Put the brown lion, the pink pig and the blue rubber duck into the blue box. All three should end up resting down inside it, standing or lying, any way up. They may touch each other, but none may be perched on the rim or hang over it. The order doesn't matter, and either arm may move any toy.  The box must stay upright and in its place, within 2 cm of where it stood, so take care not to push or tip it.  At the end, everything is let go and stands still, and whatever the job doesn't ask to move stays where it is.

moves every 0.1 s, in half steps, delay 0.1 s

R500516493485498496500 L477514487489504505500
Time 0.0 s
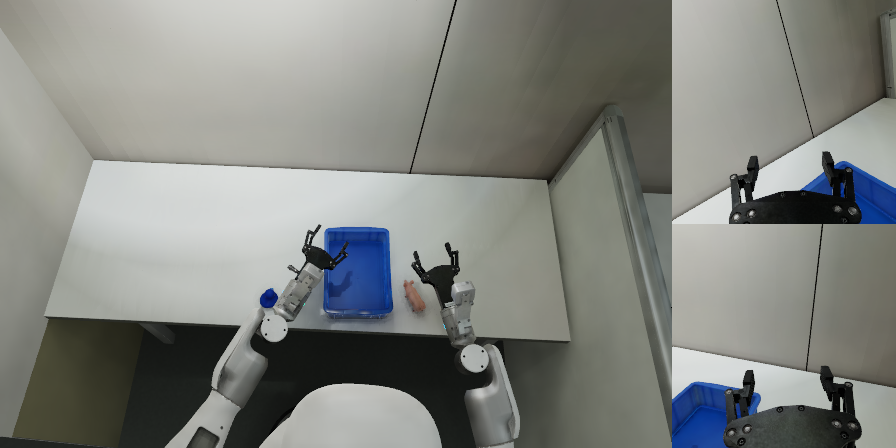C564 R559765365474493596596492526071e592775223 L501767374550495587585523453071e426773247

R500532486473498492500 L452526472479506512500
R500520486480498492500 L453518476483504511500
R497522485478498493500 L459518474482506509500
R501532483470496491500 L451528470477506513500
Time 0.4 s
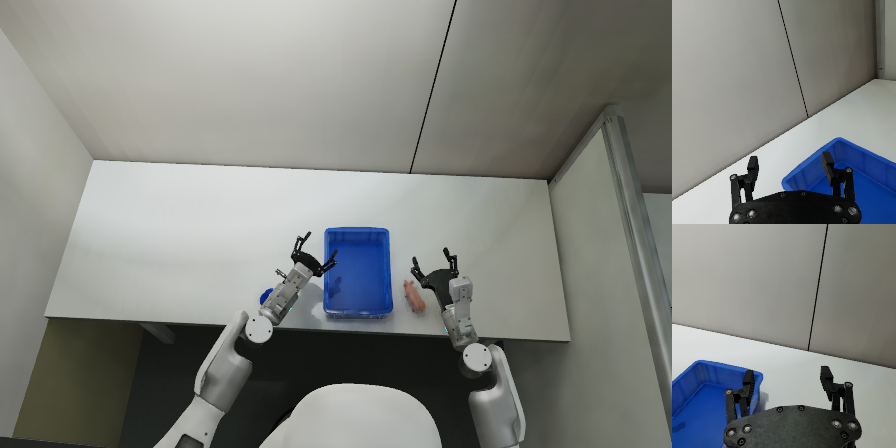C564 R558772363472511595595491529071e595774222 L494772369554510584581521446071e419770244

R501520487478496493500 L454520478485504510500
R501516487480498492500 L457518475484506508500
R498528482472498490500 L450528468477506513500
R498518487478498493500 L454520478483504511500
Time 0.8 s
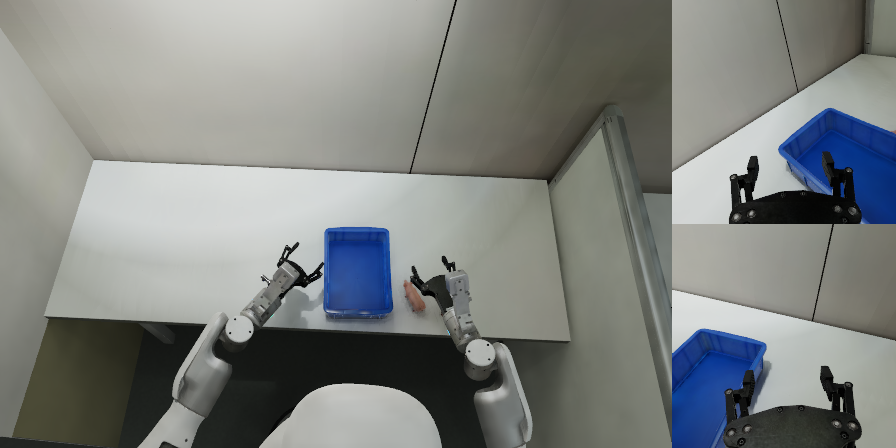C564 R559778359472532590594492532071e598773224 L484778363555527579577519439071e410766241

R498518489480496492500 L458520477482506509500
R499530484472496490500 L450530468477506513500
R497518488478496493500 L457520478483504511500
R496516486478496493500 L458522477482506509500
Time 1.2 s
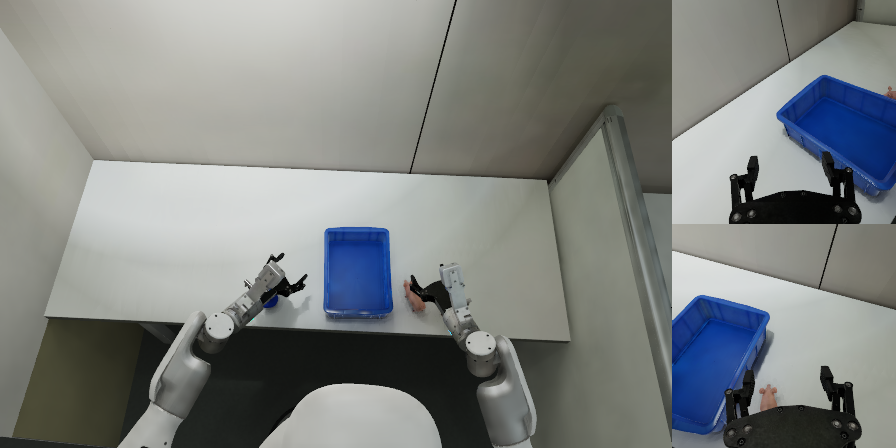C564 R559783356473548583593492535071e600771228 L475782358556541572574516434071e402760239

R497528481472496490500 L450530471479508512500
R498518487479498494500 L454522478483504511500
R498518487478498493500 L456526477481504510500
R498530479470496491500 L451532470477506513500
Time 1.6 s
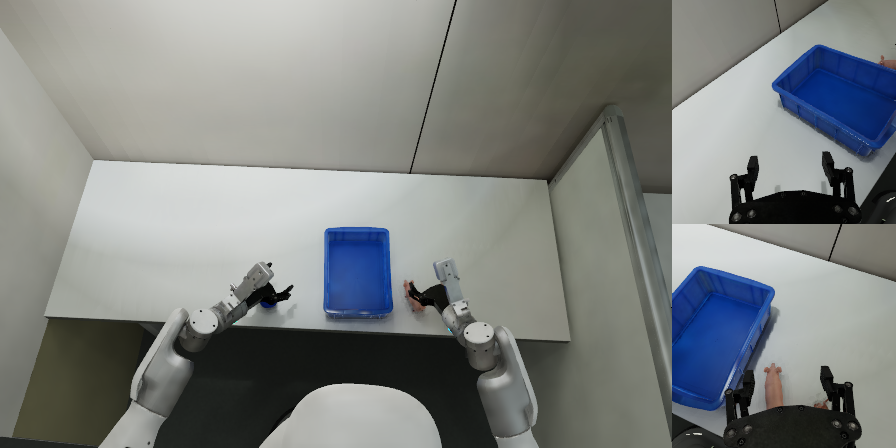C564 R559789352475564573592493538071e602769234 L467788352556554562569510429071e397754239

R497518488478496493500e516484535 L455522482485504510500
R499522488477496491500e560448547 L461520485487504509500
R502532482471496488500 L461524480482504509500
R511526488478498488500e566430552 L471518488488502508500
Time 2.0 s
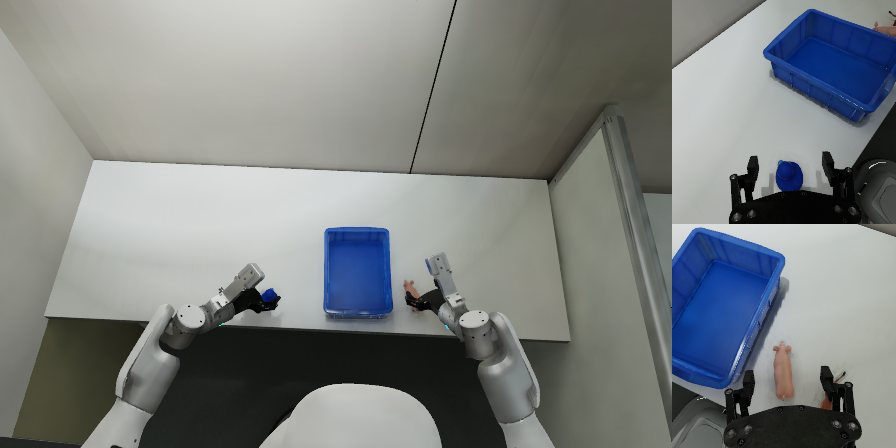C564 R557794348475577559591498542071e608763242 L459793348554566553566506425071e392749239

R512526492478498488500e547432553 L477514491492502506500
R506528491475498488500 L478518486489504505500
R508524497480498487500 L475518488490502507500
R506514498488498493500 L485510496493502504500
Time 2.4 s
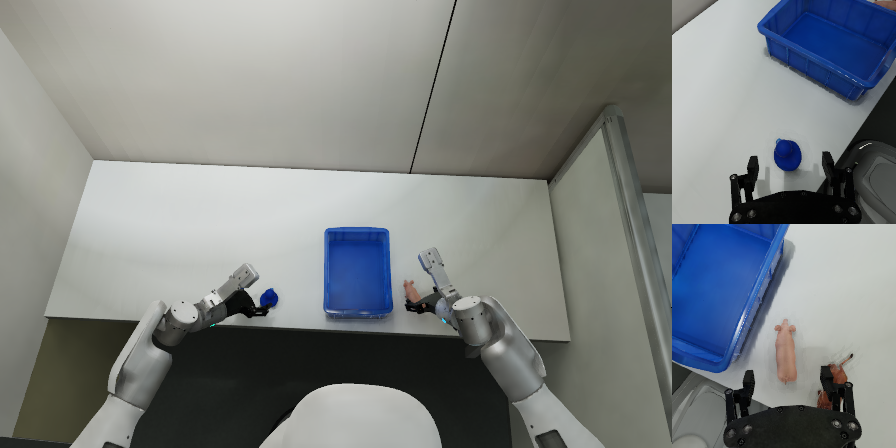C564 R557799346480587545590499544071e616751252 L454796345552571547565503424071e391745240

R507512500491498494500e509468525 L491510497495502503500
R504514499488498496500e509466528 L489512498495502503500
R507514503488500493500 L489514495493502504500
R507514500489500495500 L489512495493500504500
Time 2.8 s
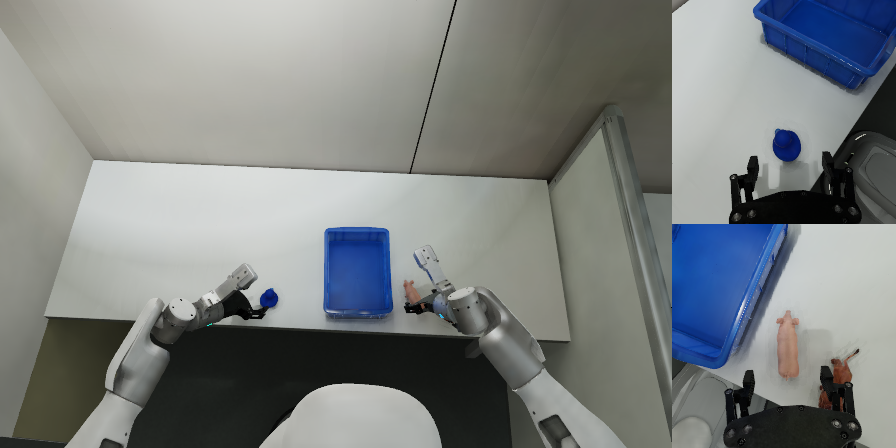C564 R558802346482591538590499544071e617745258 L453799344551574543563502423071e390744241

R501514497489498495500 L491510497495500503500
R502514499489498495500e501466531 L491512497495502503500
R502508503492498496500 L492508498
R504502502 L496502501
